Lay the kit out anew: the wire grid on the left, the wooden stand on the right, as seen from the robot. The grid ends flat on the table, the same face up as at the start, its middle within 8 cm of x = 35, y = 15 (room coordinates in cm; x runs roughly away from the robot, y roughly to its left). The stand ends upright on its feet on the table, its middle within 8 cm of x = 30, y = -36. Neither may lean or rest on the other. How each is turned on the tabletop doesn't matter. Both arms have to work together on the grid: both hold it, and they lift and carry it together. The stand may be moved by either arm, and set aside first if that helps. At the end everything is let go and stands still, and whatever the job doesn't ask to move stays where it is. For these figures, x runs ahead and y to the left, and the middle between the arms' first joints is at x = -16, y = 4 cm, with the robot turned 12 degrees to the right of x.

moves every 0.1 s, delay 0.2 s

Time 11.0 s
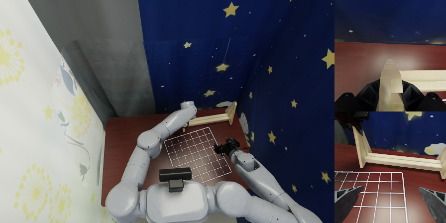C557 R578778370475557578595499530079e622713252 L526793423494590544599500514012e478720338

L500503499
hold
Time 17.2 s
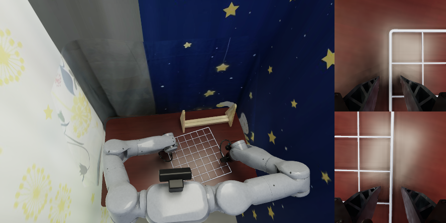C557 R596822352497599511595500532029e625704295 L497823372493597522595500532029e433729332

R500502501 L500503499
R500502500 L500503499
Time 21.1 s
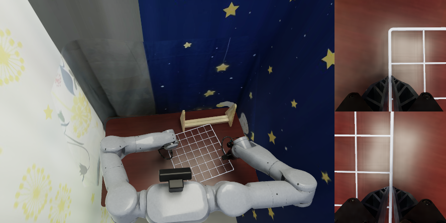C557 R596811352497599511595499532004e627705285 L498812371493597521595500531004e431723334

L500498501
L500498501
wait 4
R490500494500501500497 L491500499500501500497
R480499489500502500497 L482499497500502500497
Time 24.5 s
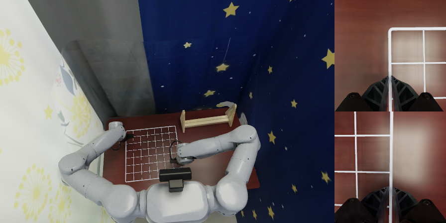C557 R515809348499599512599500511004e587710341 L423810388498597523599500510004e398712309

R477504526500497500497 L474506518500497500497
R477506526500497500497 L473507517499497500497
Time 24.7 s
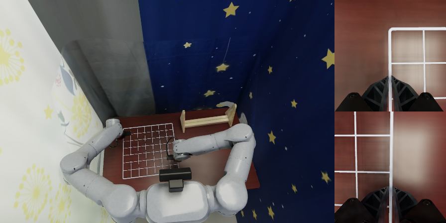C557 R511810354499599513599500512004e582711343 L418810392498597523599499512004e399713310

R478509526499497500497 L474510516499497501497
R480511524499497500497 L476512513500496501497
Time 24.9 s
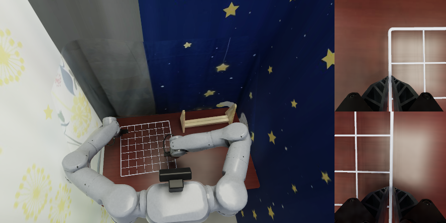C557 R507811359498599513599500515004e578712344 L413811396498597523599499514004e401714313

R488508514 L485509507
R491510511500497500497 L488511502499497501497
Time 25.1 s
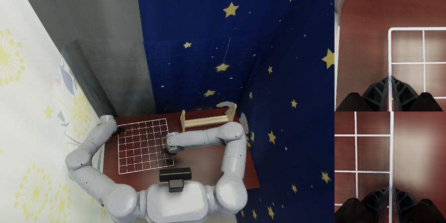C557 R503813364498599512599500516004e574713345 L409813398497597523599499516004e403715314

R493512511500497500497 L489513501499497501497
R494513510500497499497 L490514501499497500497
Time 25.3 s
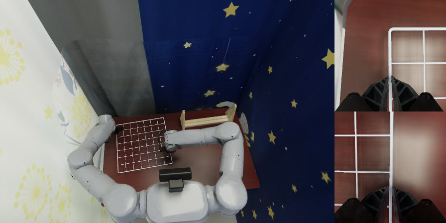C557 R502814366498599512598500518004e572713346 L408814399496597523598500518004e403716315

R495511508 L492512500
R497507504 L495508499e504498505
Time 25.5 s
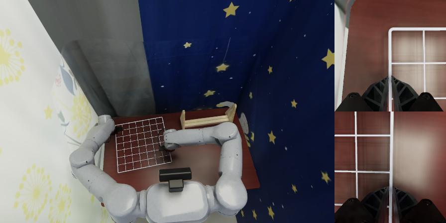C557 R500817369498599513598500520004e570715346 L405817400496597523598499520004e405717316

R499507502499499500497 L498508498500499501497e503497504
R499507503 L498507498500499501497
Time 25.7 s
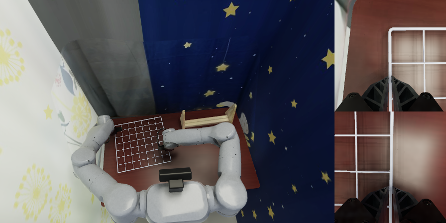C557 R500818369498599512598499521004e569715346 L405818400496597523598499521004e405717317

R500507503500498500497 L498507497
R500507502 L498508497499499500497
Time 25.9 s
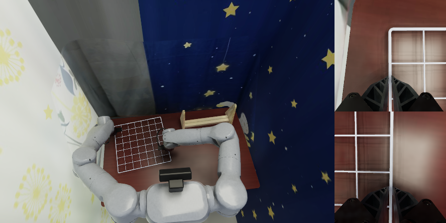C557 R500819370498599512598500522004e568716346 L404819400495597523598500521004e406717318

R500507501 L499508497
R500507501499499500497 L499508497499498500497
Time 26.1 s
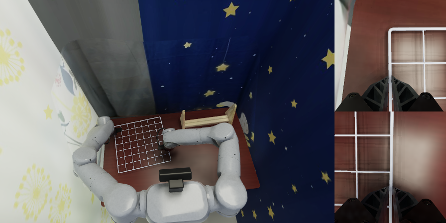C557 R500820371497599512597500523004e568717346 L404821399495597523598500522004e406718318

R500507502 L498508497
R500505501 L499505498
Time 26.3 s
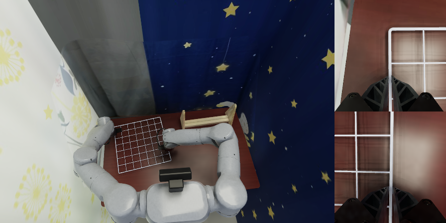C557 R500821372497599512597500524004e567717346 L404822399495597522597500523004e407718318

R500502500 L499503498
L500502498
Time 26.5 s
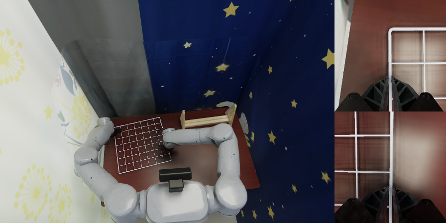C557 R500822372497599512597500524004e567717346 L403822399495597522597499524004e407718318

L500502498
L500502498
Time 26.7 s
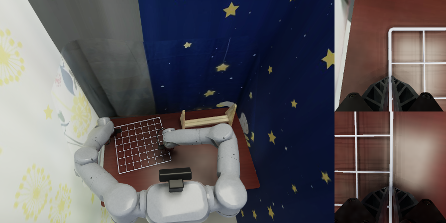C557 R500822372497599512597500524004e567718346 L403823399495597522597499524004e407719318

L500502498
L500502499
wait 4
R500500500500499500540 L500500499500500500540
R500500500500499500540 L500500499500500500540
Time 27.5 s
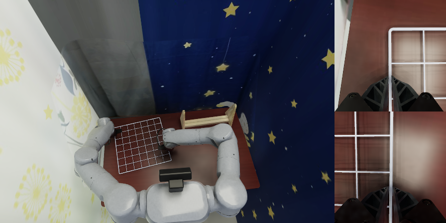C557 R500822372497599511597500524008e567718346 L403823399495597522597500524008e407719318

R500500500500500500532 L500500500500500500532
R500500500500500500512 L500500500500500500513
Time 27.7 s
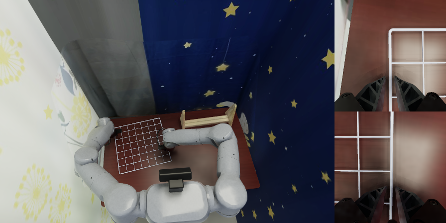C557 R500822372497599511597500524037e567718346 L403823399495597522597500524037e407719318

hold
hold
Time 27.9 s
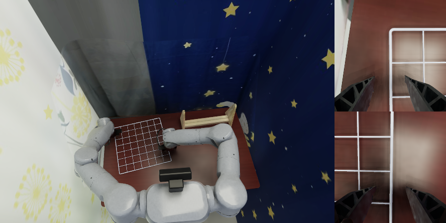C557 R500822372497599511597500524044e567718346 L403823399495597522597500524044e407719318

hold
hold
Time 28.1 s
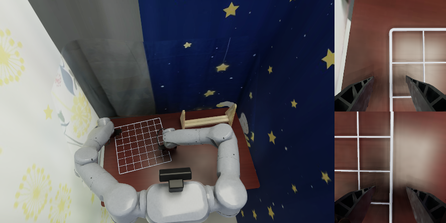C557 R500822372497599511597500524044e567717346 L403823398495597522597500524044e406718318

R497492498 L503491499
R495483496 L506483499499501500500
R491473495 L509472499498502499500
R490468496 L510467499
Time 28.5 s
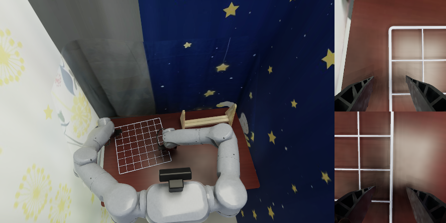C557 R499818370498599511597500524044e567716346 L405819397495598520597501523044e405716317

R489466496 L511464499
R489465495 L511465498
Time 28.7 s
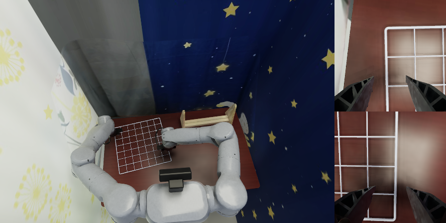C557 R497813369498599511597500524044e567713347 L406814397495598519598501522044e404714316

R490466495 L512465498502499500500
R489466496 L511466499504498500500
